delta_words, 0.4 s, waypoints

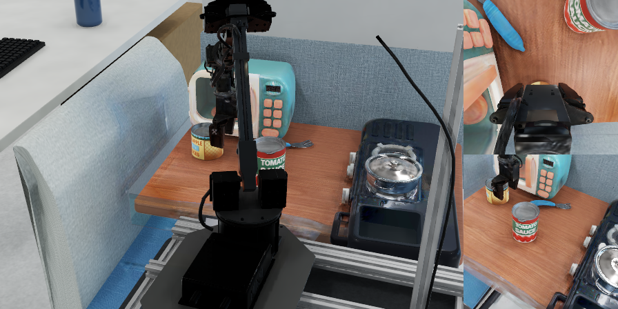R -19 623 1206, -1 100 0, -32 0 -95, 52. Camera 673, 0 49 87, 100 0 0

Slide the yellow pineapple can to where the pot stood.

R left 16 down 1 away 5 cw 2
